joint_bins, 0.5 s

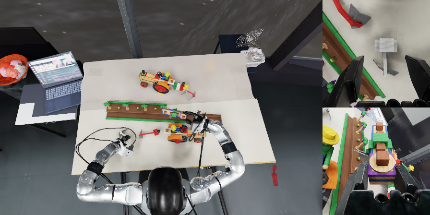R joints -53 -75 44 8 39 -28 39, 350 -104 223, 46 86 -23, 68 -17 72, 31. L joints -13 100 -25 -17 11 -18 -37, 258 221 70, 40 -25 -88, -65 59 -47, 55. Camera 77 4 1031, 37 1 -93, -3 -100 -2

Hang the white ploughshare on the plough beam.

129 128 127 128 128 128 128 53 128 127 128 128 129 129 127 172
